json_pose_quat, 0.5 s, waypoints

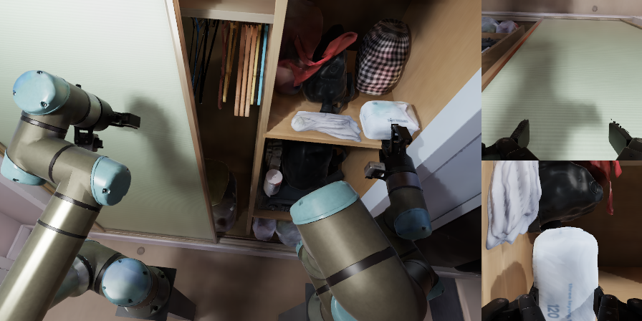R 469 -395 881, 100 -1 -7, 7 0 100, 56. L 365 366 931, 48 0 -88, -2 100 0, 88. Camera -97 2 1578, 51 3 -86, 10 -99 2
{"right": {"position": [0.469, -0.395, 0.881], "rotation": [0.483, 0.519, 0.516, 0.481], "gripper": 0.056}, "left": {"position": [0.365, 0.366, 0.931], "rotation": [0.245, -0.010, 0.969, 0.000], "gripper": 0.088}}

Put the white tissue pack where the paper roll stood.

{"right": {"position": [0.465, -0.260, 0.927], "rotation": [0.608, 0.350, 0.636, 0.323], "gripper": 0.016}}
